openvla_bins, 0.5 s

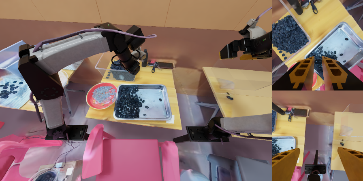R 450 -155 411, -1 11 99, 100 2 1, 94. L -14 -113 514, 25 27 93, 73 58 -37, 18. Camera 558, 0 -56 -83

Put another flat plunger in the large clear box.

128 128 128 128 128 128 255 104 94 150 138 133 123 34
